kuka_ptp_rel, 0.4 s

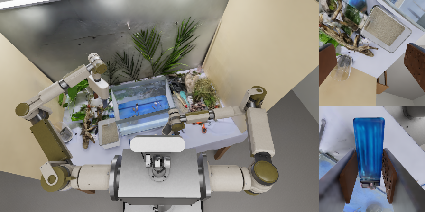R joints -9 80 -110 -101 -90 44, 319 -51 146, 3 4 -100, -83 56 -1, 26. L joints -17 52 -92 -107 112 -12, 452 354 327, -17 15 -98, -70 -72 1, 80. Camera -148 -18 1255, 52 3 -85, 1 -100 -2

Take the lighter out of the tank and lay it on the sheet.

R: PTP_REL {A1 -18.69, A2 -1.38, A3 2.96, A4 -19.55, A5 0.28, A6 -4.62}
R: GRIP(15.1)
